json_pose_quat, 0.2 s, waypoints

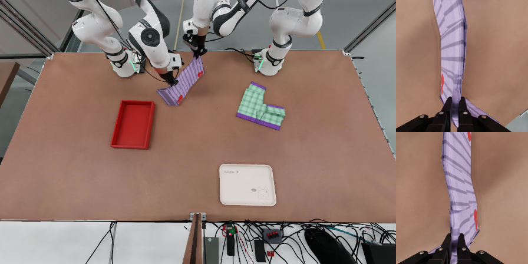R 261 -147 192, -16 3 -99, 59 81 -7, 12. L 49 -1 186, -2 -14 -99, -59 -80 13, 12. Camera 825 23 939, -33 -1 -94, 0 100 -2
{"right": {"position": [0.261, -0.147, 0.192], "rotation": [0.083, -0.312, -0.946, 0.011], "gripper": 0.012}, "left": {"position": [0.049, -0.001, 0.186], "rotation": [0.072, 0.947, -0.312, 0.011], "gripper": 0.012}}

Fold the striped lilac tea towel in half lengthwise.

{"right": {"position": [0.285, -0.124, 0.178], "rotation": [0.106, -0.321, -0.936, 0.100], "gripper": 0.000}, "left": {"position": [0.084, 0.030, 0.177], "rotation": [0.144, 0.941, -0.305, 0.022], "gripper": 0.000}}
